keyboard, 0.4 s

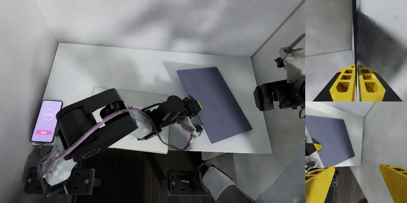R 376 400 213, 29 87 40, 94 -34 8, 94. L 232 632 266, 87 30 40, -28 95 -10, 2. Camera 695, 9 91 41, 100 -10 0

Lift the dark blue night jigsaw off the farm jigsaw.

L> f6 s1 x2
